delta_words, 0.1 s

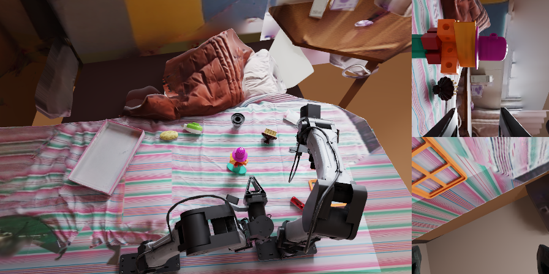R 413 768 388, 71 71 2, 28 -30 91, 93. L 138 822 318, -7 -1 100, -1 -100 -1, 34. Camera 943, -2 85 52, 100 2 0

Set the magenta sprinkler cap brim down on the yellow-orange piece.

done
